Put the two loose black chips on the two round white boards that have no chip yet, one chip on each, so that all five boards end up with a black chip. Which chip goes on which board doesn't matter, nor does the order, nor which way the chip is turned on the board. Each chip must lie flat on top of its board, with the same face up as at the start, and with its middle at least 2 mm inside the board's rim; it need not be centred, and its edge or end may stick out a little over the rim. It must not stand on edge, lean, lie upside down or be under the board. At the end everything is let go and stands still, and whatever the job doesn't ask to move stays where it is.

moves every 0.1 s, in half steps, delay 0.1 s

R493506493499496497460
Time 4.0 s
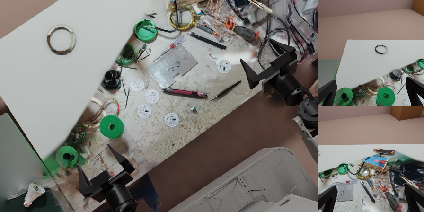C584 R561792319448534578583499556089e645783183 L458792252448534578583498556090e552783123

R483514479499492494460
R465530458498482482460
R446544439493472474466
R441552429493462467481
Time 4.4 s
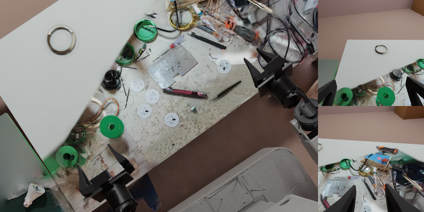C584 R555796312443541571576492565026e650783188 L458792252448534578583498556090e552783123

R445552434494458461494
R448546440496456459500
R449542443496456459500
R451540447496458459500
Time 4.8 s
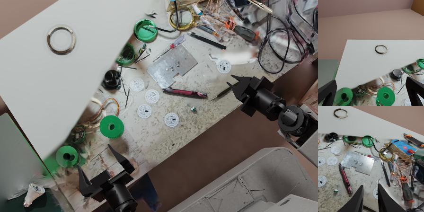C584 R544807299439561551548478585019e660783203 L458792252448534578583498556090e552783123

R452538450497458460500
R454534456497456460500
R454534456497456460500
R453538455498454456500e410536518
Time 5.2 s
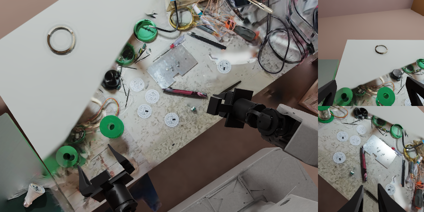C584 R535814289446578531515472595019e660784222 L458792252448534578583498556090e552783123

R440546438493452452500e384542499
R428556413488446449500e384536532
R425560413489442443500e386526574
R425562425492440442500e383518600
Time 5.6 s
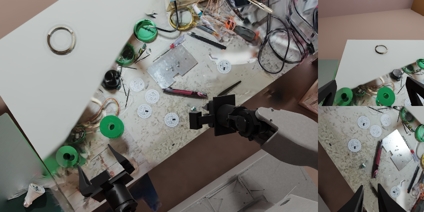C584 R528823279460590516485476596019e648788228 L458792252448534578583498556090e552783123

R426566431495440442500e377512606
R431588434494438439500e368508591
R432610432494436439500e356506571
R443626444495448449500e371508531
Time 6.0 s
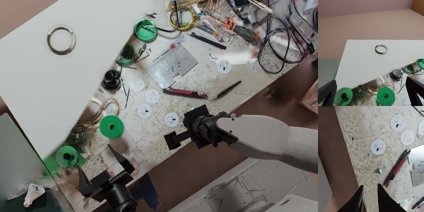C584 R519835269484599504453489588019e633790238 L458792252448534578583498556090e552783123

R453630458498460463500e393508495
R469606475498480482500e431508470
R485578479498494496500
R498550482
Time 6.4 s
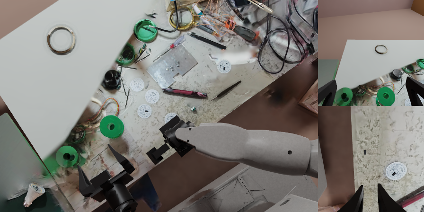C584 R513855264500600502438499578019e618791239 L458792252448534578583498556090e552783123

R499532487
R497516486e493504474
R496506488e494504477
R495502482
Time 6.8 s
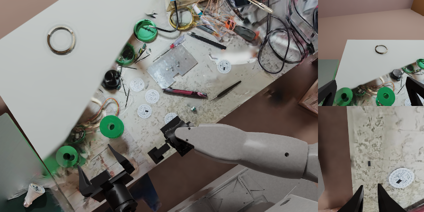C584 R514859266501600502439499579019e617792236 L458792252448534578583498556090e552783123

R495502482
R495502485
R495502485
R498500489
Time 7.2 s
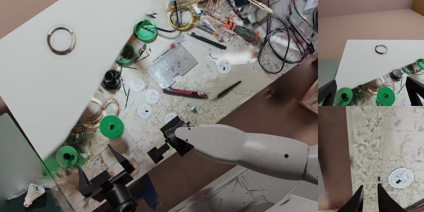C584 R514860265501600501438500579019e617792235 L458792252448534578583498556090e552783123

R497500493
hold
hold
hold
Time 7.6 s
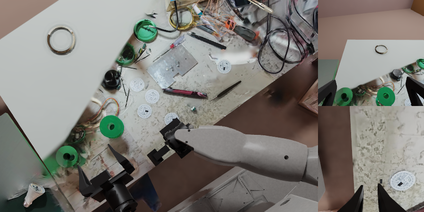C584 R514860264501600501438499578019e617792234 L458792252448534578583498556090e552783123

hold
R501504506
R502508511
R506514520500498500500
R511520526498494499500
R512520534e498500503
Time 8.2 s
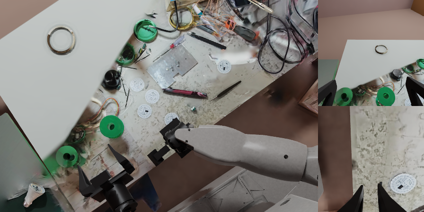C584 R514862265500600500435500576019e617792235 L458792252448534578583498556090e552783123

R511518538501496498500e497500505
R509514527
R504510512
R501504506
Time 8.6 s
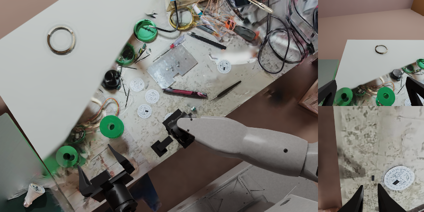C584 R516865271501600500434500576019e616792236 L458792252448534578583498556090e552783123

hold
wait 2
R499506502500498500500
R501512498
R501516498500498500500
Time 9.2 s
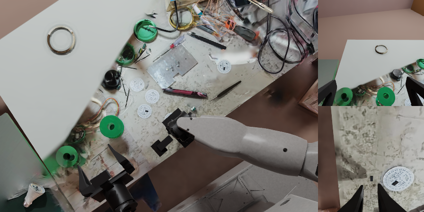C584 R516866272501600501434500575019e616792236 L458792252448534578583498556090e552783123

R500516496
R500516496
R500516496
R499514497
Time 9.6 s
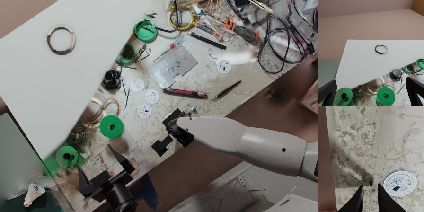C584 R516869272501600501433500575019e615792236 L458792252448534578583498556090e552783123

R501510498
R504508498
R505508496
R505510496
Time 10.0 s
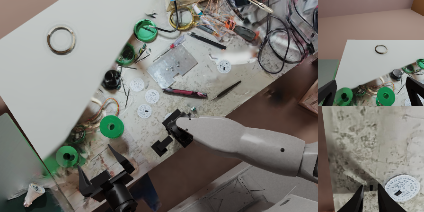C584 R516870272500600501433500574019e615792235 L458792252448534578583498556090e552783123

R508512495
R500500500
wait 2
R504502498
R504504498
R501506498
R501504498
hold
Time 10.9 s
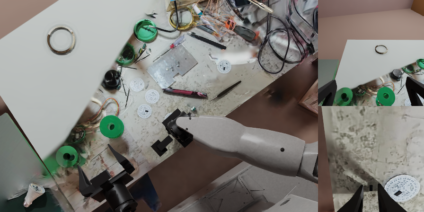C584 R516870272501600500433500575019e615792235 L458792252448534578583498556090e552783123

hold
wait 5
R500504500500500500487
R500504500500500500487
R498504503503500502494
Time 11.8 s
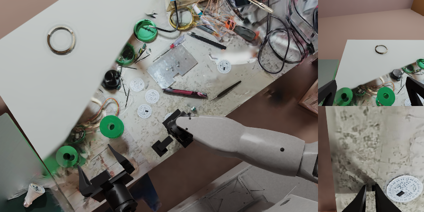C584 R517870270503600498433503575003e615792235 L458792252448534578583498556090e552783123

R492504509506500506500
R492504509504500505500
R492504509505500503500
R493504510505500503500
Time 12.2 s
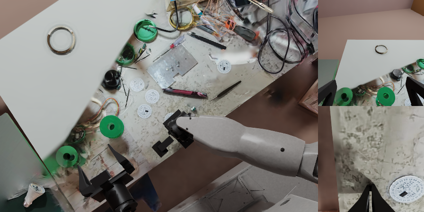C584 R517870270502600498434503575003e615792235 L458792252448534578583498556090e552783123

R493504507505500503500
R493504507505500503500
R492504509504500505500
R497490505504500505500
R501474503505500503500
R493446510
R487422520500504500500
R459440557503506502500
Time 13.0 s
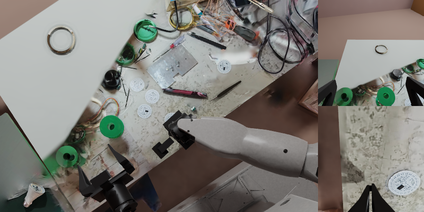C584 R516863270501600499434502575003e614791237 L458792252448534578583498556090e552783123

R435464582503508502500
R429482595502510501500
R424484589501508503500
R427488576501506503500
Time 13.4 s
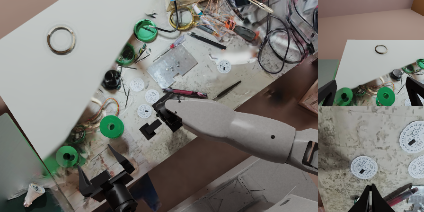C584 R505859287501600500438500579003e603788244 L458792252448534578583498556090e552783123

R433492571499506502500
R449504553
R463518538e453478529
R482520517e476488518
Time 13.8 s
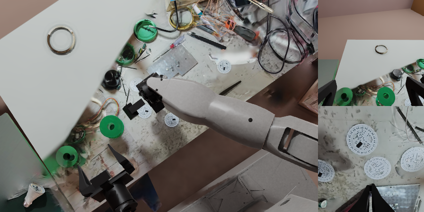C584 R494860298499600500441499581003e591784250 L458792252448534578583498556090e552783123

R495518504
R501508498
hold
R497494501
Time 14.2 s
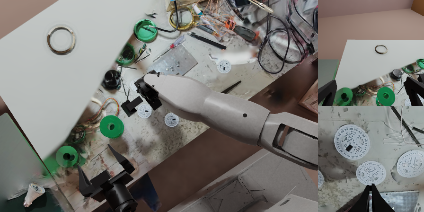C584 R495864299501600500441501581003e588783251 L458792252448534578583498556090e552783123

R497494501
R497496501
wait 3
R497504498
R495510497
R496508495
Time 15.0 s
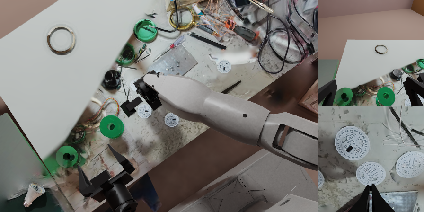C584 R494864298500600500441500580003e588783251 L458792252448534578583498556090e552783123

R498512496
R498514499
R499512497
R498510499
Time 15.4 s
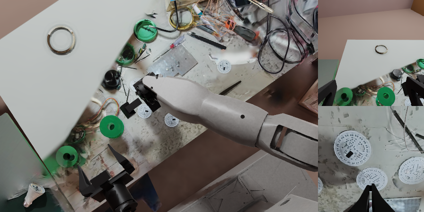C584 R494866298501600500441501580003e587783251 L458792252448534578583498556090e552783123

R499512502e500496512
R500510500e501496513
R501506506
R503510507
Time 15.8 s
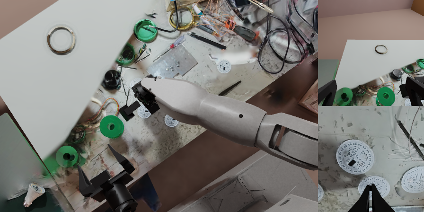C584 R492868296500600499439501580003e586783251 L458792252448534578583498556090e552783123

R506510506
R505508503
R503504502
hold
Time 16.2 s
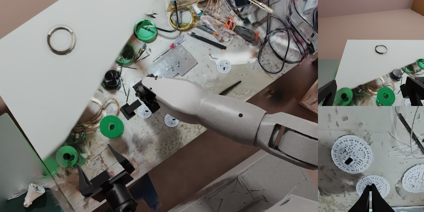C584 R493869297500600500440500580003e586783252 L458792252448534578583498556090e552783123

hold
R503502502
hold
R499496502503502499510
R498490499502502501510
R500480500500502500507
R503474499
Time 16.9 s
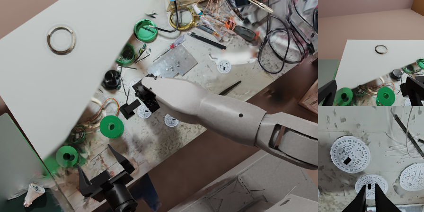C584 R492867297499600500441499581013e587783252 L458792252448534578583498556090e552783123

R515462507501518498500
R524452511501534498500
R536466514500540500500
R547484519500542500500
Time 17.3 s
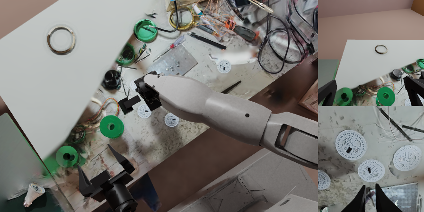C584 R495858299499600501457499590013e591784251 L458792252448534578583498556090e552783123

R555498519499544497500
R557506515499544497500
R551506514498540499500e509516449
R548506514500536500500e500516441
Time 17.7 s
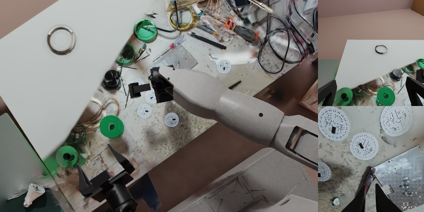C584 R507858306500600502487499599013e596787247 L458792252448534578583498556090e552783123

R533522500497526501500
R517534485496514502500
R507530490497508501500e474502459
R505522496e469500463
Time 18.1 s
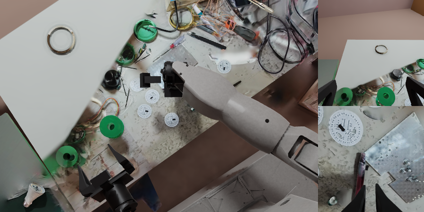C584 R513862307500600501502499600013e595788240 L458792252448534578583498556090e552783123

R495512490
R489504484
R494500494
hold
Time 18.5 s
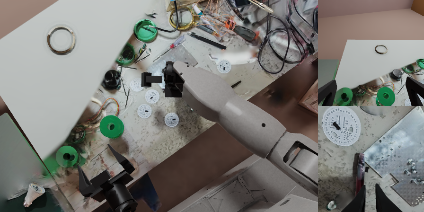C584 R512864306500600500503500600013e592788236 L458792252448534578583498556090e552783123

hold
hold
R498504499500500500492
R494508498500500500492
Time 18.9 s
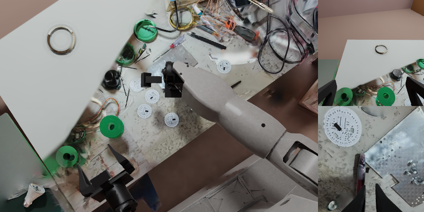C584 R512864306500600500502500600008e591788236 L458792252448534578583498556090e552783123

R491516499
R486522496500502500505e468494484
R488516497500502500505e469494482
R489510495499500502505
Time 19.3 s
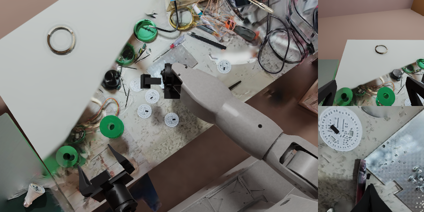C584 R511868307501600501504499600000e589788235 L458792252448534578583498556090e552783123

R493504493499498502505
R498502499500500500505
R501500503501500498505
R501500503500500500505
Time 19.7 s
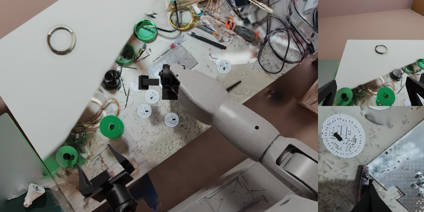C584 R510868305500600500502500600000e587787234 L458792252448534578583498556090e552783123

R502502504500502500505
R503504507500502500505
R503506507500500500505
R501506506500500500505
R500506504500500500505
R499506502500500500505
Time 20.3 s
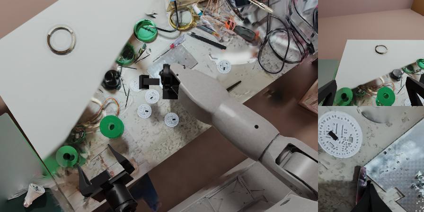C584 R510869306501600500502500600000e586787234 L458792252448534578583498556090e552783123

R500504500500500500505e491498492
R500504500500500500505e489498491
R498502496499500502505
R496502495499500502505
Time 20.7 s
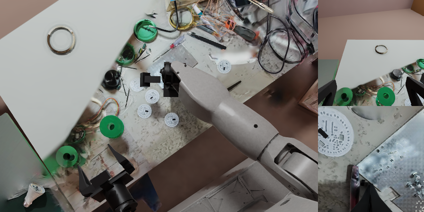C584 R511870307500600500503500600000e585787234 L458792252448534578583498556090e552783123

R498502496500500500505
R498502496500500500505
R501502498500500500505
R501502498500500500505
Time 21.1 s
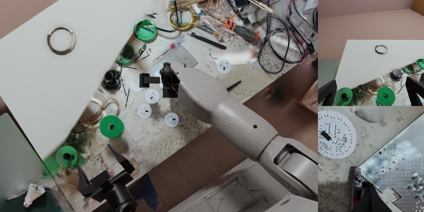C584 R510870307500600501503499600000e585787233 L458792252448534578583498556090e552783123

R501502498500500500505
R501498498500500500505
R501494498500500500505
R500494496500500500505
R499494494500500500505
R499498497500500500505
R500502500500500500505
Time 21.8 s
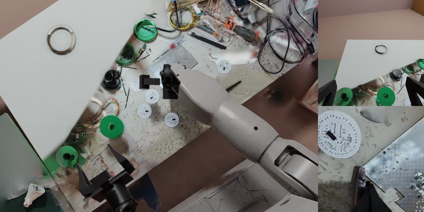C584 R510870306500600501502499600000e585787233 L458792252448534578583498556090e552783123

R501502503500502500505
R499502502500502500505
R499502502500500500505
R499504502500500500505
R499504502500500500505
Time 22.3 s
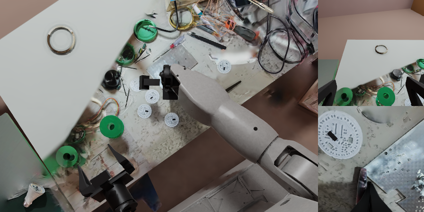C584 R510870306500600501502499600000e585787233 L458792252448534578583498556090e552783123

R499502502500500500505
R500502500500500500505
R502502501500500500505
R502502501500500500505
R504504500500500500505
R506504502500500500505
R511504505498500499505
R516504505498500499505
R522504510500500500505
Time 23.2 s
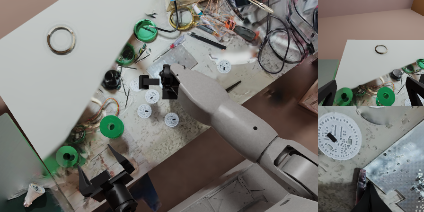C584 R510870306499600500502500600000e585787233 L458792252448534578583498556090e552783123

R529504514501500498505
R533504515499500497505
R533504515499500497505
R532504513501502498505
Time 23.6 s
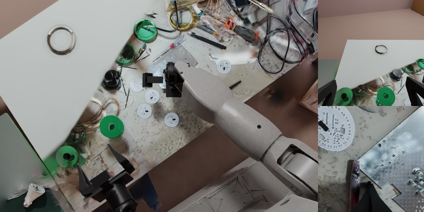C584 R514870308499600500502500600000e588787233 L458792252448534578583498556090e552783123

R527504510501502498505
R518498505501500498505
R513492501499500497505
R511484502498500499505
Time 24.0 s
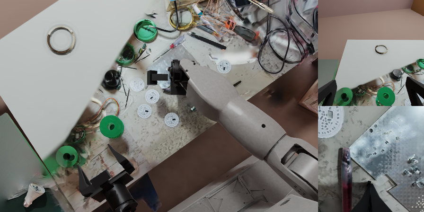C584 R517870309500600500503500600000e590788234 L458792252448534578583498556090e552783123

R504474505500500500505
R501476506502500501505e499500490
R498480503502500501505e493500488
R498490496500500500505
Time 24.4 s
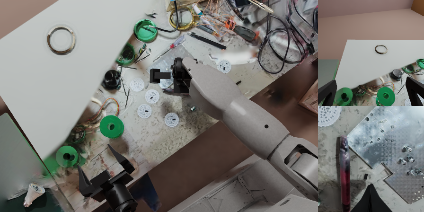C584 R519867311500600501503499600000e591788233 L458792252448534578583498556090e552783123

R496494495500500500505
R496496500500500500505
R497496501500500500505
R498494503500500500505
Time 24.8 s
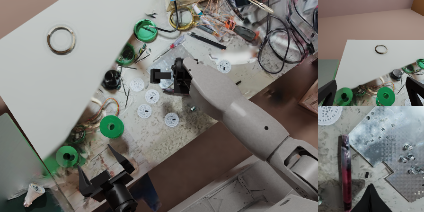C584 R519867310500600500503500600000e591788232 L458792252448534578583498556090e552783123

R498494503500500500505
R497496501500500500505
R499498502500500500505
R494502498500500500520
R491504496500500500520
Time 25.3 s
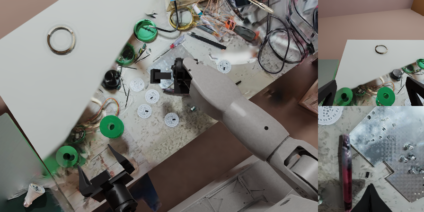C584 R519866310500600500503500600008e590788232 L458792252448534578583498556090e552783123

R489508495500500500511
R492512495
R495516497
R496516500
